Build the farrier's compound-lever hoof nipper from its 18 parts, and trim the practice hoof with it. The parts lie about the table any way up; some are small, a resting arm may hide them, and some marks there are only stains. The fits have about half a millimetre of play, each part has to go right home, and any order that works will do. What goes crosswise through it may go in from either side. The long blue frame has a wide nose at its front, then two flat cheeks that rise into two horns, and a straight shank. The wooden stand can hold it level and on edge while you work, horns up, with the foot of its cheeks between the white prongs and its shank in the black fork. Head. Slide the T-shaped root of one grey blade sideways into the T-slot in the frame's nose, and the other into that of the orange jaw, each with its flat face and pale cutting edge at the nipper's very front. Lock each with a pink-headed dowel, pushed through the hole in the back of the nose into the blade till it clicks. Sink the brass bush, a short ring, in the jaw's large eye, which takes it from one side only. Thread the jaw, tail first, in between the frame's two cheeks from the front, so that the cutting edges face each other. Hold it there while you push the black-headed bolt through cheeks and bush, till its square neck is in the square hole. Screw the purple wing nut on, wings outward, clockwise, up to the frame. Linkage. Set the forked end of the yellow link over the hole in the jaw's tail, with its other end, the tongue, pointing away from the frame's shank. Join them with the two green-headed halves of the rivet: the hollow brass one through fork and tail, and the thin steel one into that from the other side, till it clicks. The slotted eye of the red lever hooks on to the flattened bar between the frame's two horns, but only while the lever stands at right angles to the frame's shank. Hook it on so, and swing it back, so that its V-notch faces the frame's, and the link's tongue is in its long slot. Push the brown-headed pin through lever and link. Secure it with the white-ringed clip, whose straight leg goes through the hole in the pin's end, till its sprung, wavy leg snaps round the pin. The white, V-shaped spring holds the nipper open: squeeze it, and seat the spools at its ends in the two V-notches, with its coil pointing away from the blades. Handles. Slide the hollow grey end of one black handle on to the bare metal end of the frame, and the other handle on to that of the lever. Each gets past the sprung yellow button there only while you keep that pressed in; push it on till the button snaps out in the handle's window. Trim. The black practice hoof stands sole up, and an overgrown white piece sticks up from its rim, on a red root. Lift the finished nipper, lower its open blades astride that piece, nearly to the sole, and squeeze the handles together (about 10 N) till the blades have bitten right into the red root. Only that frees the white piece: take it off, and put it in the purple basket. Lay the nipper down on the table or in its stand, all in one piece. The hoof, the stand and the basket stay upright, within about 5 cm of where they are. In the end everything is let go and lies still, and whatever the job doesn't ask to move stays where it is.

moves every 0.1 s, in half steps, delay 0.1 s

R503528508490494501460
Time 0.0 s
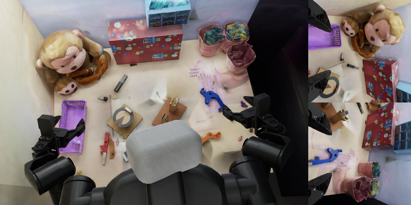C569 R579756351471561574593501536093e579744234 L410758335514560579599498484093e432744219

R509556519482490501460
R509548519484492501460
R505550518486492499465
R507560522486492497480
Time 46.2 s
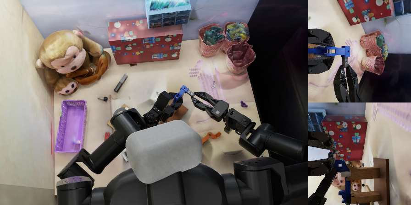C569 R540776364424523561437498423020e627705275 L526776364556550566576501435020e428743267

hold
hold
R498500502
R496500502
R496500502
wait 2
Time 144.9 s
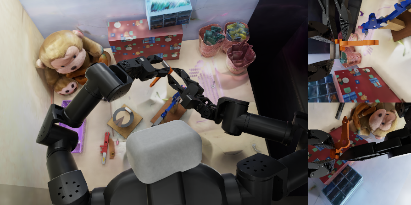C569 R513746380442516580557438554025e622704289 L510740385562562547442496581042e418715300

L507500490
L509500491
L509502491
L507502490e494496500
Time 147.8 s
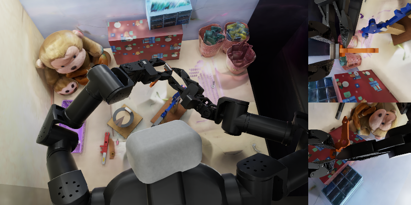C569 R513746380442516580557438554025e622704289 L512740382563562547442496582042e417715299

L500500500500500500511
L504498498500500498505
L504498498
hold
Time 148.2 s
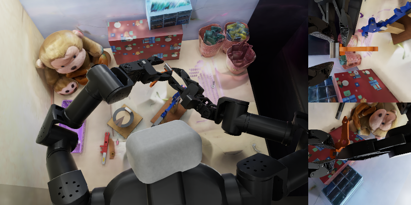C569 R513746380442516580557438554025e622704289 L512740383562562547442496581054e417715299

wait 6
L502500498500500500495
L504500494500500500495
L502502494500500500494
L500502498500500502494
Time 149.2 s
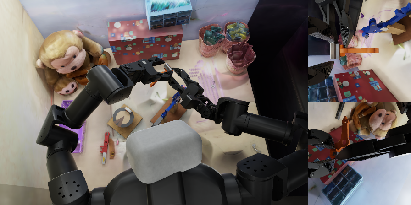C569 R513746380442516580557438554025e622704289 L513740382563562547442497581051e417715299

L498502500500500502494
L500500500500500500494
L500500500500500500494
L500500502500500500495
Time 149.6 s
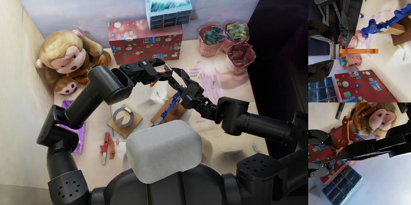C569 R513746380442516580557438554025e622704289 L513740382563562547442496581044e418715299

hold
hold
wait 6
L500500500500500500512
L500500500500500500512
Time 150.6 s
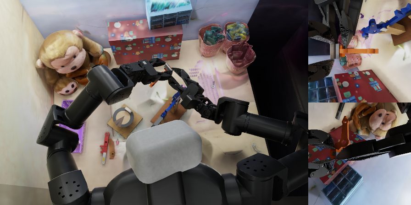C569 R513746381442516580557438554025e622704289 L513740382563562547442496581043e418715299

L500500498500500500510
hold
hold
hold
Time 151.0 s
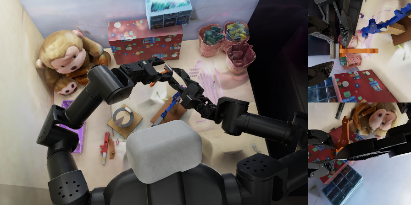C569 R513746381442516580557438554025e622704289 L513740382563562547442496581053e417716299

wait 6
L487488491
L475476482
L471480484505488492475
L477494484507476484475
L484508475505474480481e486560435
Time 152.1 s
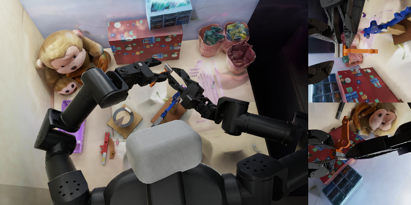C569 R513746381442516580557438554025e622704289 L508737379562559552437497578042e415718295

L485504477505474480493e488554433
L489504487503484490500
L493504486503486490500
L491498491505482488500
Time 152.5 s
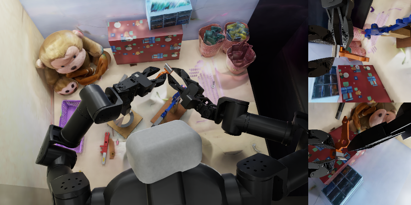C569 R513746381442516580557438554025e622704289 L506738376558551563426501567030e414728284

L493506484503484488500
L497502490503492492500
L496500494502492494500
L494498496503490492500
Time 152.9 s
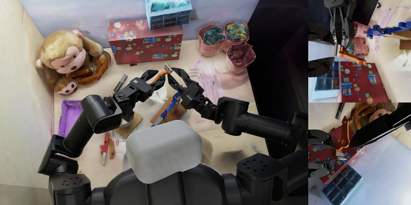C569 R513746381442516580557438554025e622704289 L504738374555546570420505560030e414734276

L495502490503488490500
L495502490503488490500
L497502490503490492500
L498500496502494496500
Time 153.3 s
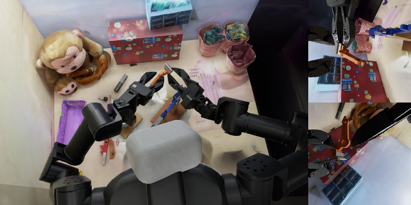C569 R513746381442516580557438554025e622703289 L503738372552541575416508553030e415737270

hold
hold
hold
Le524514494
Le549528487
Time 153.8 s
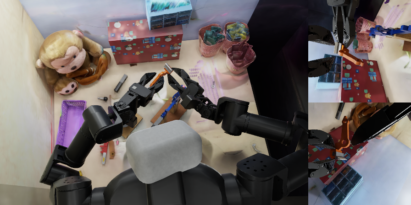C569 R513746381442516580557438554025e622703289 L503738372551540576415508552030e417738268

Le563532482
Le569530482
Le577530481
L496504500
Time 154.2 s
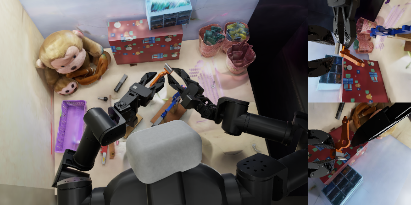C569 R513746381442516580557438554025e622703289 L503737372551539576415508553030e425743266

L494506500
L490508501
L494504500
hold
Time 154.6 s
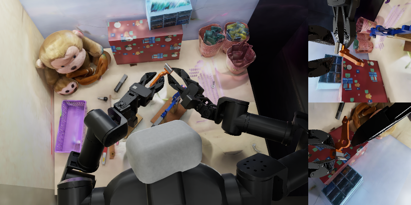C569 R513746381442516580557438554025e622703289 L503738372551540576415509552030e430745264

hold
hold
hold
L483520483494496504500
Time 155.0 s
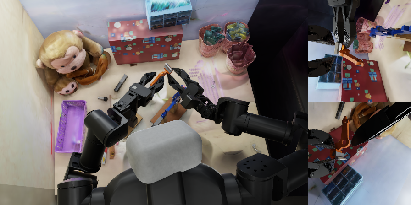C569 R513746381442516580557438554025e622703289 L503738372551540576415509552030e431745263

L468540466490492505500
L463548456488490507500
L476530470492494503500e475498480
L476528472492494503500e469496482
